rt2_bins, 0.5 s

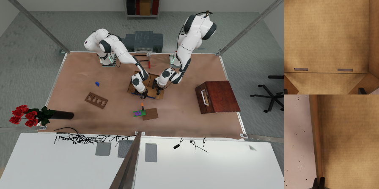R 542 76 49, 8 32 -94, -97 25 0, 4. L 482 215 60, 10 -8 -99, -97 21 -11, 88. Camera 854 35 1063, -31 -2 -95, -2 100 -1

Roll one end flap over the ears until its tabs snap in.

0 128 128 128 128 128 128 255 131 128 123 131 138 127 0
